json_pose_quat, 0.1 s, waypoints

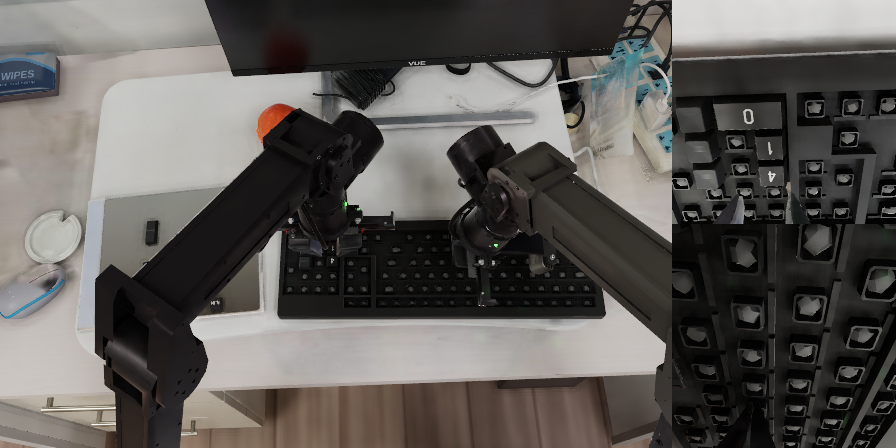R 317 -91 25, 0 24 -97, -100 2 0, 0. L 323 81 53, -7 2 -100, -2 -100 -2, 23. Camera 5 7 867, 40 7 -91, 0 -100 -8
{"right": {"position": [0.317, -0.091, 0.025], "rotation": [0.086, -0.694, 0.709, 0.087], "gripper": 0.000}, "left": {"position": [0.323, 0.081, 0.053], "rotation": [0.010, -0.999, 0.009, 0.037], "gripper": 0.023}}

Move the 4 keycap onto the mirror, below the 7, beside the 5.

{"right": {"position": [0.316, -0.087, 0.017], "rotation": [0.084, -0.696, 0.706, 0.097]}, "left": {"position": [0.322, 0.079, 0.048], "rotation": [0.005, -0.999, 0.004, 0.034]}}
